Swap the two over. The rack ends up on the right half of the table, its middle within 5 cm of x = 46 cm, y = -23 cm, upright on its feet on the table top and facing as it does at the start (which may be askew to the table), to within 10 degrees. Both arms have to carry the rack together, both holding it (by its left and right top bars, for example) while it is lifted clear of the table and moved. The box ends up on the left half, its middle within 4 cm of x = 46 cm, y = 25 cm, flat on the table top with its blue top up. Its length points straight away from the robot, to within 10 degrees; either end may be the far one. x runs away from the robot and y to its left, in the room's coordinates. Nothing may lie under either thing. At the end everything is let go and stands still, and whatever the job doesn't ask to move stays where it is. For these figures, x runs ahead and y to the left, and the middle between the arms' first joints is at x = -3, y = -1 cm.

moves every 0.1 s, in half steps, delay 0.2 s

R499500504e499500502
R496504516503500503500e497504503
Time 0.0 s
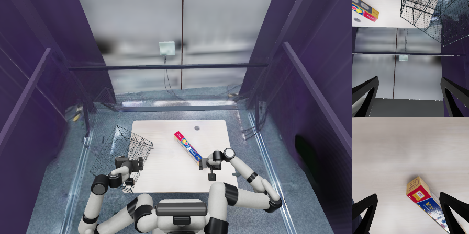C556 R549794351502600500400502501089e607734290 L438726344500562579400501499089e401744254

R491506535510502508500e495510509
R486508553515500512500e490512515
R481512561516498515500e487516523
R477512572518496515500e482516531
R468510578518492515500e477516538
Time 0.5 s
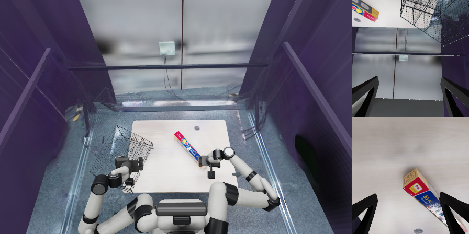C556 R547797359495600508400495501089e605735294 L438726344500562579400501499090e401744254

R461510579518488515500e472514545
R456510577518484515500e468510550
R449512571517478513500e465506553
R447514561514474508500e459500557
R443514553511470504500e456494560
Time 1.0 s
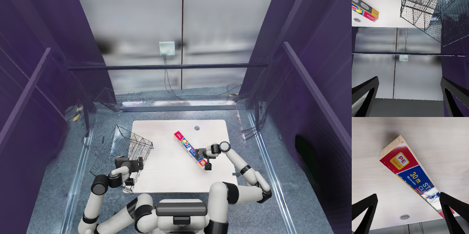C556 R539801377482596520402484489089e598737304 L438726344500562579400501499090e401744254

R446512546508466501500e451488561
R452512537506466496500e449484560
R455510528504466491500e449478555
R462508522502466488500e448476551
R471504519501468487500e451474545
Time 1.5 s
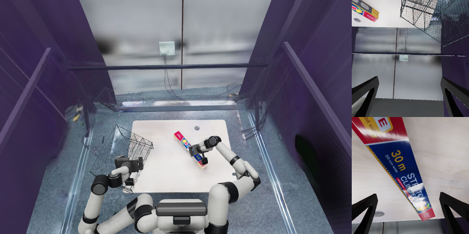C556 R528807387479596519408488462089e587735317 L438726344500562579400501499090e401744254

R483502517499472485500e453474538
R489500513498476484500e458476531
R492498510499480487500e465478525
R495496507499486491500e475482516
R499498504500492494500e486490510
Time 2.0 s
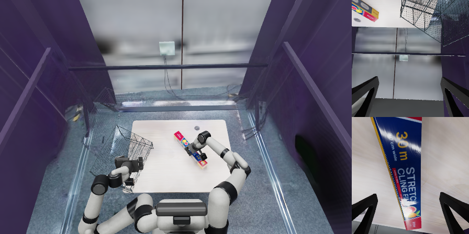C556 R525808390487598515418497443089e578730326 L438726344500562579400501499090e401744254

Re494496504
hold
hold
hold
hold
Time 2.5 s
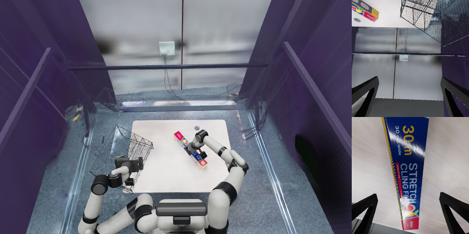C556 R525808391489598515420501439089e575728328 L438726344500562579400501499090e401744254

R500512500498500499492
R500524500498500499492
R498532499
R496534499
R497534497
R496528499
